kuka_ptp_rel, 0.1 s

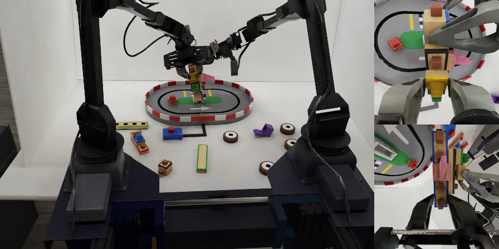R joints 13 33 -3 70 69 102, 451 7 215, -6 90 -43, -82 20 54, 31. L joints -37 6 24 4 30 -36, 375 21 195, 42 -27 -87, -13 -96 24, 31. Camera -723 124 713, 84 -6 -55, -7 -100 0

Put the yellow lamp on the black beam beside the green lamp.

R: GRIP(0.0)
L: PTP_REL {A1 0.19, A2 0.48, A3 -0.33, A4 -0.30, A5 -0.42, A6 0.92}
L: GRIP(0.0)
